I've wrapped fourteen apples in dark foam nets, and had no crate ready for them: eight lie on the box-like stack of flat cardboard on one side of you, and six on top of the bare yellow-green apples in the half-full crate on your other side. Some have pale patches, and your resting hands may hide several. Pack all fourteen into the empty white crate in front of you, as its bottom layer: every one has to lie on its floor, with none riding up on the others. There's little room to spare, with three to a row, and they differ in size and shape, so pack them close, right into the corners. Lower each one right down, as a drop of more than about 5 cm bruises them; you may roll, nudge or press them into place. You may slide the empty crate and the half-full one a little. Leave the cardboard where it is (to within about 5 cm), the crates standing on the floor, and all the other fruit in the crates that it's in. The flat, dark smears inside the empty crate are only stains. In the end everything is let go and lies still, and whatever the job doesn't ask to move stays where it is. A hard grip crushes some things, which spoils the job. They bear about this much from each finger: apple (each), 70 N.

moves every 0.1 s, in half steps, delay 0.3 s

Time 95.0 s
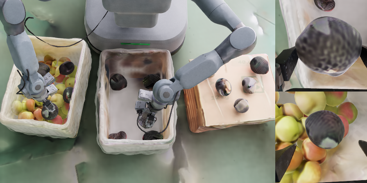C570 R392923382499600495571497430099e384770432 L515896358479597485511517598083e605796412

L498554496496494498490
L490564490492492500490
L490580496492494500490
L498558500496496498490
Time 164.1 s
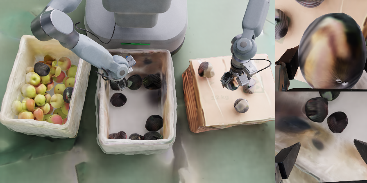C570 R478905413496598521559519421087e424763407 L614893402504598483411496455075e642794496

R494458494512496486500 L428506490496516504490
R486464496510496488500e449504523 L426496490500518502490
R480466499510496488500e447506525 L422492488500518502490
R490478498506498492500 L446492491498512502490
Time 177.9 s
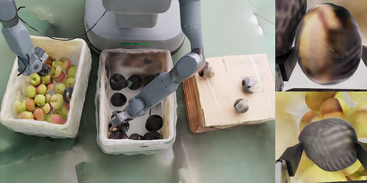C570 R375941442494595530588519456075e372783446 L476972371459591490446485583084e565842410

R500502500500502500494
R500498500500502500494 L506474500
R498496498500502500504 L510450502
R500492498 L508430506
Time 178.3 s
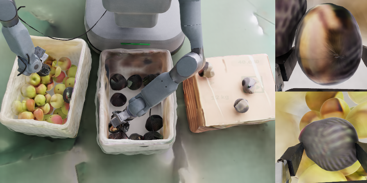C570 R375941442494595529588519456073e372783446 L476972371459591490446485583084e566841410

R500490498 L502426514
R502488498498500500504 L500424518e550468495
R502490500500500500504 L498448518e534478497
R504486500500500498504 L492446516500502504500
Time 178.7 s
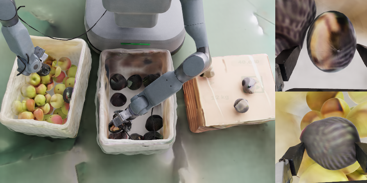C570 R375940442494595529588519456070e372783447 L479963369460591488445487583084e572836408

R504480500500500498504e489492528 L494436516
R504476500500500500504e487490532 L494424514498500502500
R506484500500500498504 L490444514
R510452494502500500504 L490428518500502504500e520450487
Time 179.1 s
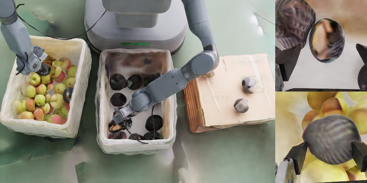C570 R374938441494596529588519456063e371781449 L480951370459590487445487583084e579831407

R500500500500500500504 L500500500500500500500
R500500500500500500504 L500500500500500500500
R494496516504502502504 L509512520506500498500
R500490500500500500504 L500494514
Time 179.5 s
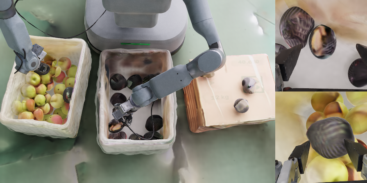C570 R375932440494595529588519456055e370778454 L478938369458589484445488583084e583824406

R504500502500500498504 L496498512
R502502504502500500504 L496502514e504510506
R502500504502500500504 L496502514e504510506
R500500502500500500504 L498504514
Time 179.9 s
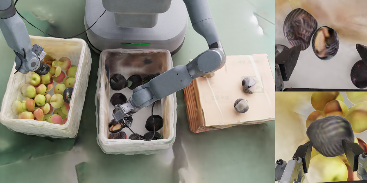C570 R374932441493595529588520456048e370778454 L480939368459590484444489582084e583823405

R500500500500500500504 L500502510
R502500502500500500504 L500502506
R502500502500500500504 L500502504
R500500500500500500504
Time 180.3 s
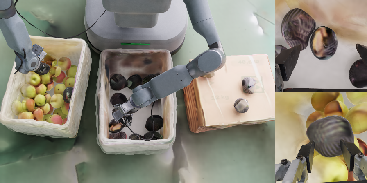C570 R374932441493595530587520456041e370778454 L479939369458590485445488582084e583824406

R500500500500500500504
R500500500500500500504
R498500500500500500504
R498500500500500500504
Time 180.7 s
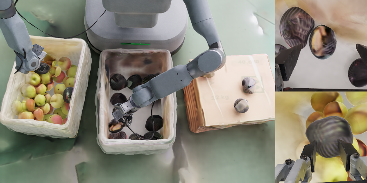C570 R375932441493595530588520456033e370778454 L479939370458590486445487582084e583824406

R500500500500500500504
R500500500500500500504
R500500500500500500504
R500500500500500500504
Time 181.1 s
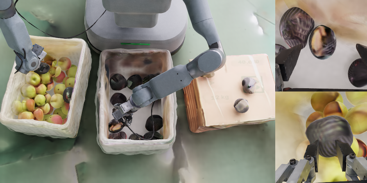C570 R374932441493595530588520456025e370778454 L479939370458590486445487582084e583824406

R500500500500500500504
hold
R500500500500500500504
hold
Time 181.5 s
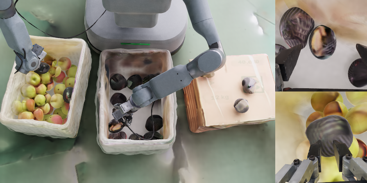C570 R374932441493595530588520456020e370778454 L479939370458590486445487582084e583824406

R502500502500500500504
R502500502
hold
hold
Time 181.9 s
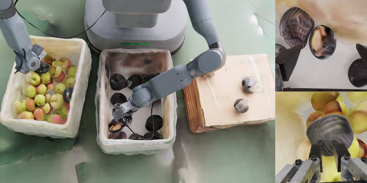C570 R374932441493595530587520456017e370778454 L479939370458590486445487582084e584824406

R502500500500500500504
R502492498500500500515 L502486500
R502486496500500498515 L504474500500498498500
R502476490500500498532 L506448498502496498500
R498468488500502500524 L506428500e512434484
R498474488500502500516e493492526 L506440496e504430482
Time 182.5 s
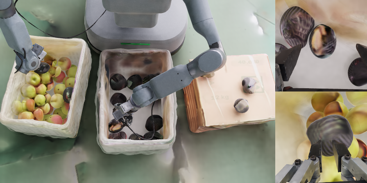C570 R375931441493595530588520456022e370778455 L480938370459590486444488582084e584823406

R498484492498502498526e489500532 L510442498500500498500
R498490492496506494522 L514438504
R496488492496508494515 L510422498502498498500
R492492494498506496500 L504444500e500436490
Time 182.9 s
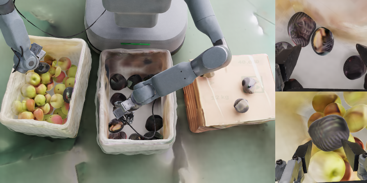C570 R375926440495595530587519455053e369775458 L481927370460590487443486581084e587813404

R492494494498506494522 L506446502502498500500e498430492
R492496494496510492522 L516440504504498496500
R490496496496512492516 L518426500
R492496496498508496500 L508452500
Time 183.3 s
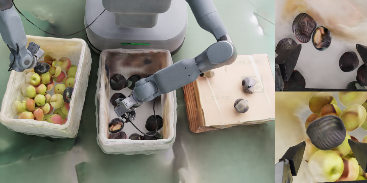C570 R375925439500596529586514452074e368775463 L483915370461591488441485579084e589803403

R490496494498506496510 L520462515502492498500e506438504
R494498496498506494509 L537460529504486494500e512424510
R490498498498504496507 L539458519500490494500
R492498498e506488486 L543478531502488496509
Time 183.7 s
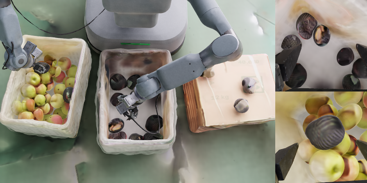C570 R375924439507596527584509446093e367776466 L487904371462592489439484577084e592794404

R494498496e509486478 L553492543502484494509e525456521
R492498498 L559494552504482494507e525452523
R494500500 L561494550502482494508
R496500498 L563498548502482494506
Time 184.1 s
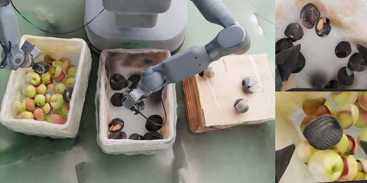C570 R375924439511596526583506445101e367775467 L495898375466593487430485570088e597784407

L559500554504482494500
L539500539502488496500
Re506490482 L541500537502488496500
Re506490482 L555500539504484496500e533488529
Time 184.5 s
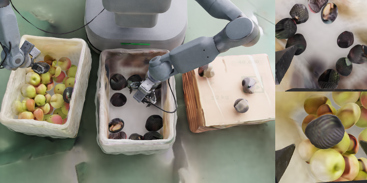C570 R374924439510596526583506444101e367774465 L507897384472595484421487559098e603778412

L565500546504482496500
L543500533502488496500
L543500535504490496500
L555498535506486496500
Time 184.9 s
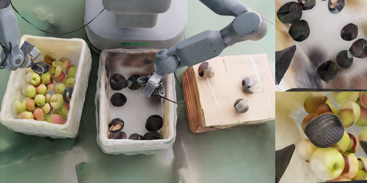C570 R374924438510596526583506445101e368773463 L517897391476596483414488550098e610777418

L567498542508484496500
L543498529504490498500
L543498529504488496500e537510541
Re504494488 L555498534504486496500
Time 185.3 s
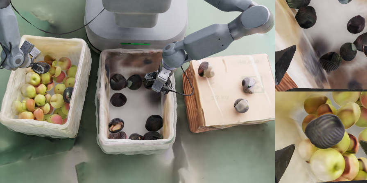C570 R374924439510596526583506445101e368773463 L528897397480597484410489541098e617776425

Re504494488 L563498542506484496500
L543500531504490496500
L543498531504490498500
L555498535506486496500
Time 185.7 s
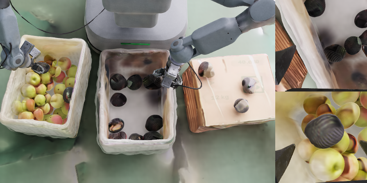C570 R374924438510596526583506445101e368773462 L540897404485598485405490531098e627778436

L565498540506482496500
L541498527504488498500
L543500529502490496500
L555498534504488494500
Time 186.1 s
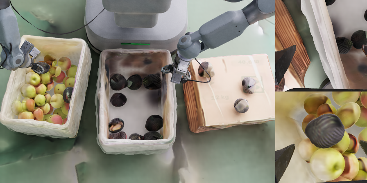C570 R374924438510596526583506445101e368773462 L549897409488598487403491523098e633780447

L561500542506484496500
L541498527502488498500
L541502527502488498500
L553502533502486496500
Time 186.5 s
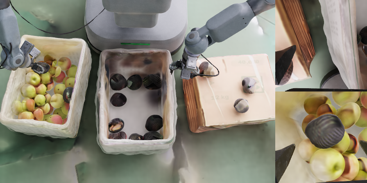C570 R374924438510596526583506445101e369772462 L562896416492599489401494512098e639786464

L559506540502484496500
L535502527502490498500
L537506525502490498500
L551508529500488496500
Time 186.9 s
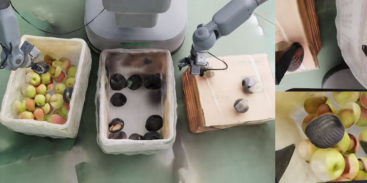C570 R374924438510596526583506445101e369772462 L571897422496599490400496504098e642795481

L555512537500486496500e484504590
L539508529500490498500e493474550
L533508527502492498500
L533510525502492498500
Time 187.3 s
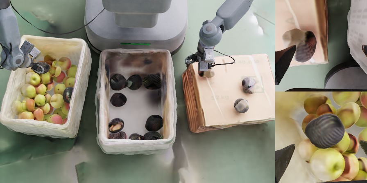C570 R374924438510596526583506445101e369772462 L581899428499600490400498495098e640804500

L529508521502494498500
L526506517502494498500
L522506513
L516506510500496498500
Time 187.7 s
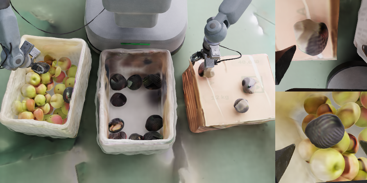C570 R374924438510596526583506445101e369772462 L588900432500600491401499490098e639800508

L514504510
L510502508
L508502506500498500500e500476498
L510502506e502472494
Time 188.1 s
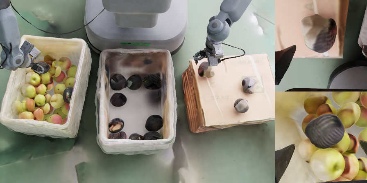C570 R374924438510596526583506445101e369772462 L592902435502600491401501487098e638796511

L512504508500498498500
L510502506
Re504496492 L502502504
Re504496492 L500500502e502492492
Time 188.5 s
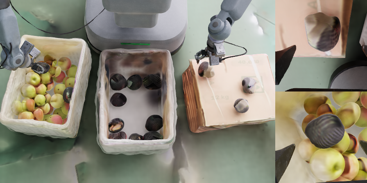C570 R374924438510596526583506445101e369772462 L594902436502600491401501486098e638793512

Le502492490
hold
hold
hold
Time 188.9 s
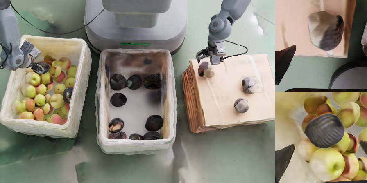C570 R374924438510596526583506445101e369772461 L595902437503600491401501485098e637791513

hold
hold
hold
hold
R500504500 L500504498
